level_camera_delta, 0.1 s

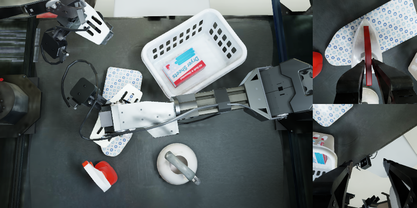R -149 585 316, 18 96 19, -74 0 68, 50. L -105 632 87, -19 97 17, 56 -4 83, 10. Camera 773, -1 98 19, 100 1 0

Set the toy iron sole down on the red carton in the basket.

R500500500500500500501 L521444520498480505490
